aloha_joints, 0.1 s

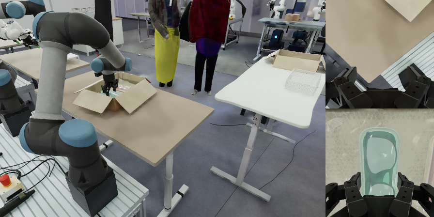R joints -148 -55 93 -128 -90 -69, 486 42 37, -1 0 -100, 99 17 -1, 58. L joints -205 -118 117 -90 -89 17, 328 413 314, 1 2 -100, -66 -75 -2, 85. Camera -257 -999 664, 67 53 -52, 62 -78 0
[-3.577, -2.052, 2.042, -1.567, -1.551, 0.291, 1.00, -2.592, -0.961, 1.629, -2.237, -1.569, -1.197, 0.68]

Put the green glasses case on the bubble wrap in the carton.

[-3.577, -2.052, 2.042, -1.567, -1.551, 0.291, 1.00, -2.592, -0.956, 1.640, -2.250, -1.569, -1.197, 0.53]
